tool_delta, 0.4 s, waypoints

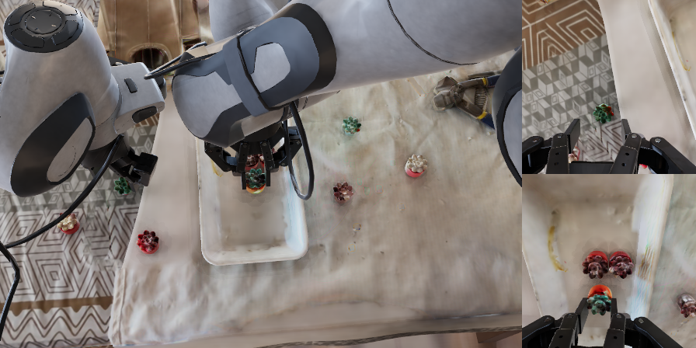R 9 803 347, 4 96 -28, 99 -1 11, 31. L -191 794 342, -1 100 0, 95 1 -31, 55. Camera 849, 2 92 40, 100 -2 0

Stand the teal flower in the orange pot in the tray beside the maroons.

R515498507501501500487 L499502532499500499499
